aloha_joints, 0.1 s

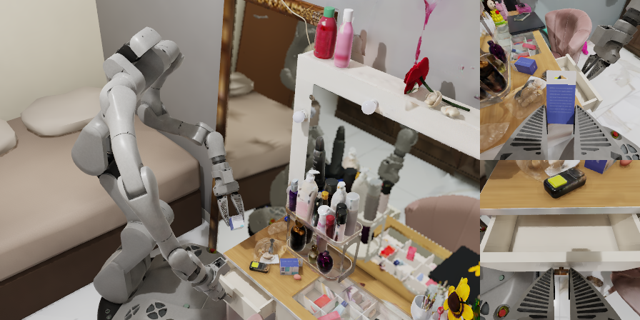R joints 9 -51 -134 -65 63 15 16, 417 -262 59, 24 44 -87, 87 -49 -1, 26. L joints 81 3 18 -127 42 40 -48, 358 -21 228, 46 -51 -72, -77 -63 -4, 51. Camera 904 -1463 1579, -28 78 -56, 94 34 0
[1.422, 0.047, 0.314, -2.214, 0.734, 0.699, -0.843, 0.43, 0.166, -0.890, -2.337, -1.140, 1.092, 0.259, 0.275, 0.22]

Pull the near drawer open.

[1.422, 0.047, 0.314, -2.214, 0.734, 0.699, -0.843, 0.41, 0.133, -0.949, -2.315, -1.122, 1.048, 0.303, 0.302, 0.16]
